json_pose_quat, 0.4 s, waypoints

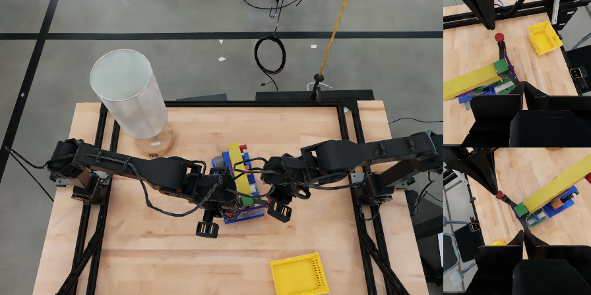R -56 -105 234, -9 42 -90, 93 -30 -23, 0. L -90 10 214, -11 -51 -85, -98 20 1, 0. Camera -271 15 1049, 40 1 -92, 1 -100 -1
{"right": {"position": [-0.056, -0.105, 0.234], "rotation": [0.202, -0.802, -0.556, -0.084], "gripper": 0.000}, "left": {"position": [-0.090, 0.010, 0.214], "rotation": [0.211, 0.611, -0.744, 0.170], "gripper": 0.000}}

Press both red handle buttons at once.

{"right": {"position": [-0.059, -0.110, 0.234], "rotation": [0.209, -0.698, -0.672, -0.132]}, "left": {"position": [-0.091, 0.011, 0.215], "rotation": [0.210, 0.607, -0.747, 0.171]}}
